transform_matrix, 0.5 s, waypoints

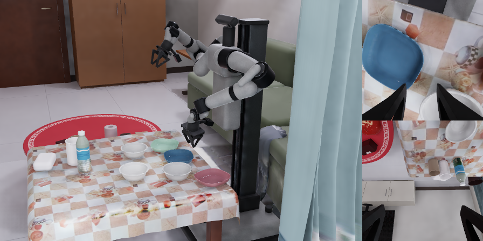R 282 -250 428, 58 2 -81, 0 100 3, 89. L 233 153 128, -6 -27 -96, -27 93 -25, 35. Camera 881 1759 873, -33 -88 -34, -94 35 0
right matrix: -0.811 0.004 0.584 0.282 0.019 1.000 0.019 -0.250 -0.584 0.026 -0.811 0.428; gripper: 0.089
left matrix: -0.962 -0.267 -0.057 0.233 -0.242 0.931 -0.272 0.153 0.126 -0.248 -0.961 0.128; gripper: 0.035

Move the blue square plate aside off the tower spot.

left matrix: -0.874 -0.484 -0.029 0.211 -0.397 0.749 -0.530 0.142 0.278 -0.452 -0.848 0.069; gripper: 0.027
